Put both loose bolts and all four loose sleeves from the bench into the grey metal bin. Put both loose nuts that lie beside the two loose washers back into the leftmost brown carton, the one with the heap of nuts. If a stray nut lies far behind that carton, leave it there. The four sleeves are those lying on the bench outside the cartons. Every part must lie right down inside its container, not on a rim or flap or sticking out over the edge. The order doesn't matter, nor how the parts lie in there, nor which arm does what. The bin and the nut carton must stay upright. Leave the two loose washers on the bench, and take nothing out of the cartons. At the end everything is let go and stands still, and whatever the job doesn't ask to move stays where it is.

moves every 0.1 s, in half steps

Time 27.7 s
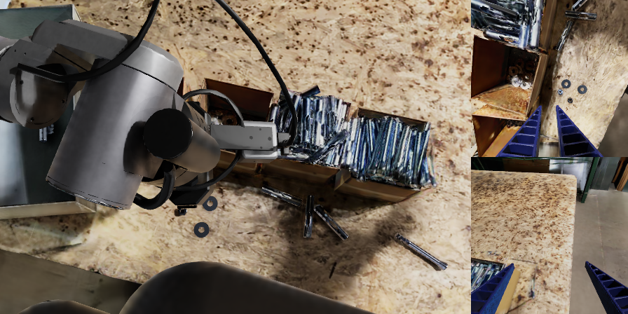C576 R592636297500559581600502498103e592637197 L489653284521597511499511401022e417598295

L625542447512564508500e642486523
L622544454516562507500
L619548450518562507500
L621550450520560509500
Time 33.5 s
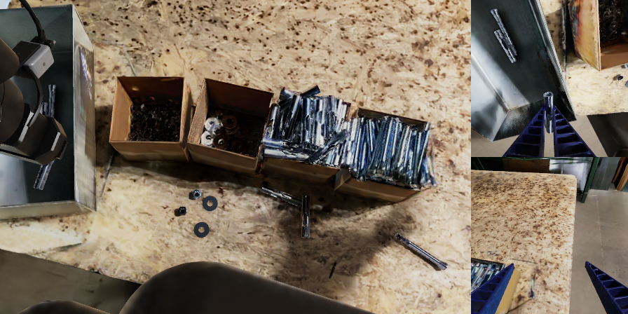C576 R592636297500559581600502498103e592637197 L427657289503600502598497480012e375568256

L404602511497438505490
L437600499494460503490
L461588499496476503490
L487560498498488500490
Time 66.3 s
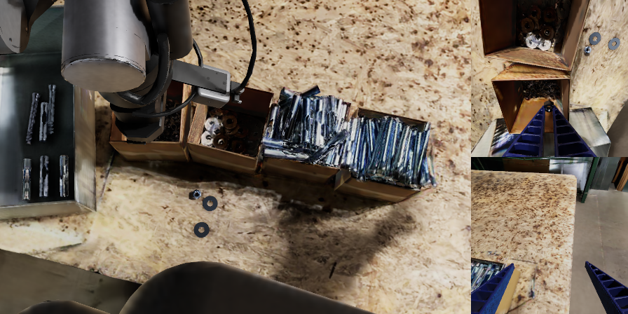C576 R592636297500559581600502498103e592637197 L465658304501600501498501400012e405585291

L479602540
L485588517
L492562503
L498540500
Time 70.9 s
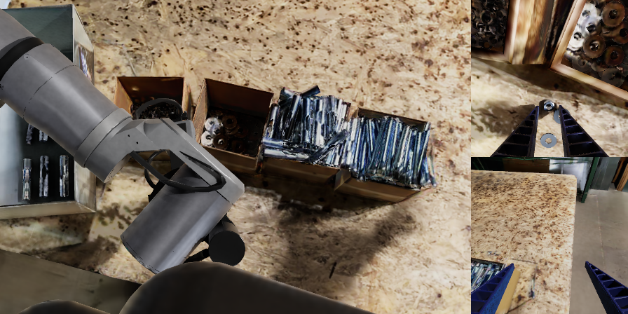C576 R592636297500559581600502498103e592637197 L479684281494596527598501519023e431595298

L498506500500500500470
L500502500500500500484
L500500498500500500488
L500500498500500500488
L500502498500500500488
L498480500
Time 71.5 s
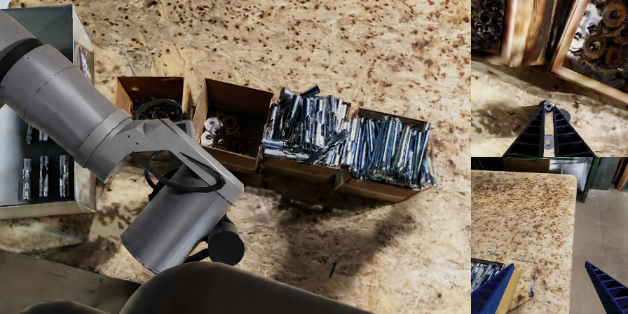C576 R592636297500559581600502498103e592637197 L479683281494596527598501519012e430594297

L496458501
L492418514498502498490
L485390519494506499490
L484388533493508497490
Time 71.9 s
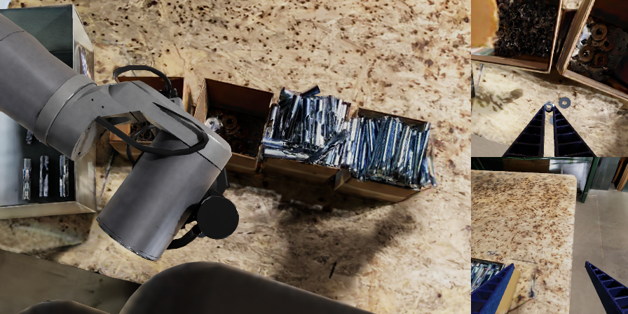C576 R592636297500559581600502498103e592637197 L476666283494597522599502515012e422584296

L480400538491508497490
L475424551489506498490
L472440562489506496490
L469472564487506496490
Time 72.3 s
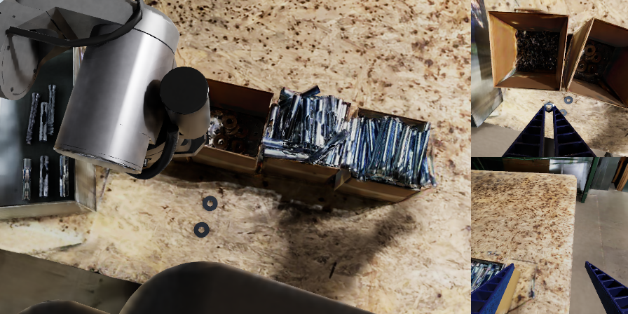C576 R592636297500559581600502498103e592637197 L470652293497599514600502507012e409577291

L471500564487506498490
L471532554486506499490
L472552550486506499490
L473578541488504500490
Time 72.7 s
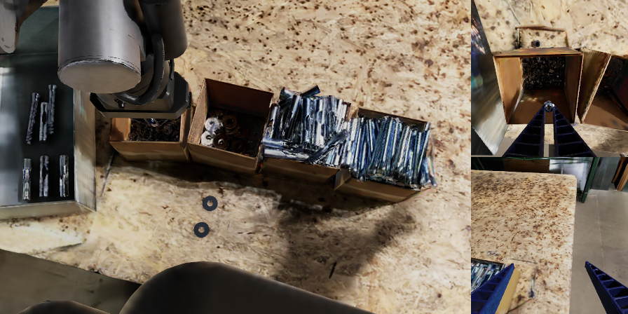C576 R592636297500559581600502498103e592637197 L465659304499600505600501500012e403581289

L478594534489504498490
L485580517492502499490
L489556508496498501490
L498534502
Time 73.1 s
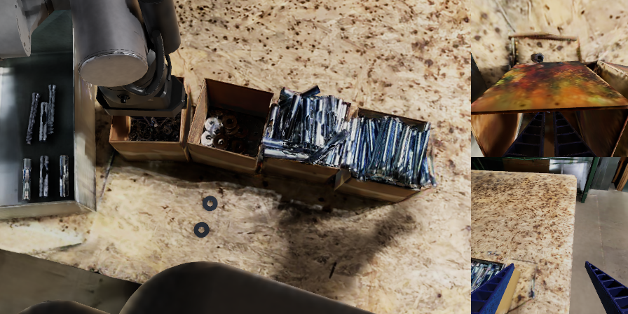C576 R592636297500559581600502498103e592637197 L463674308500600501600500498012e403588290

L496524501
L500512500
L500506498
hold
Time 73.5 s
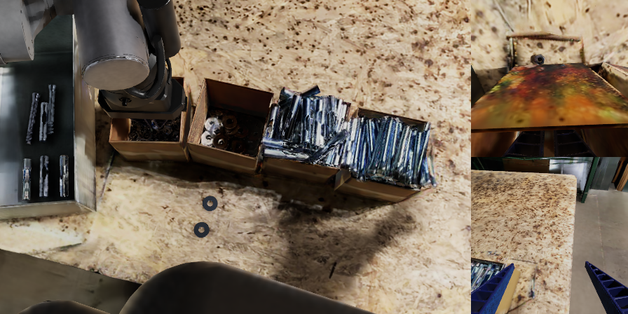C576 R592636297500559581600502498103e592637197 L462676308500600501600500498012e403589290

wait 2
L500500500498500500514
L500500500498502500510
L498476500500500500507
L500454498
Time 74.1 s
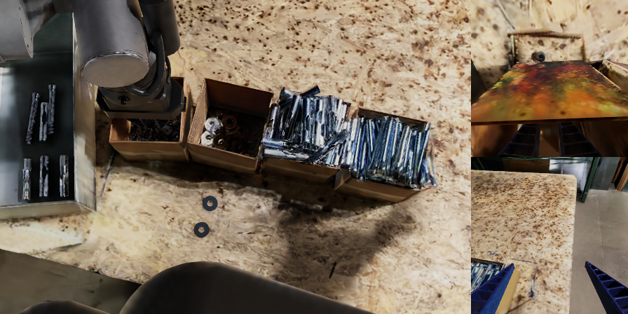C576 R592636297500559581600502498103e592637197 L462673308500600499600500498022e403587290

L499410494
L497380484
L497374482504502499523
L493382475502502500523
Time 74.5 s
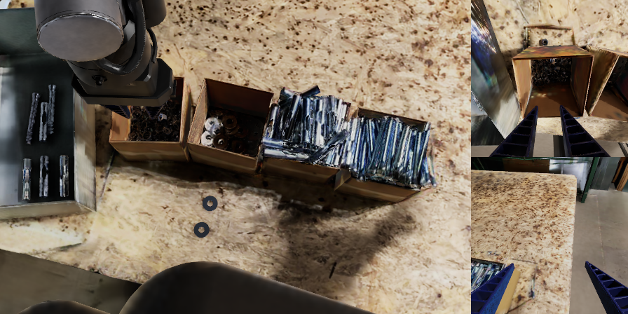C576 R592636297500559581600502498103e592637197 L461651303499600499600501498038e400578287

L494416479502500500512
L496446489
L497476492
L500490500
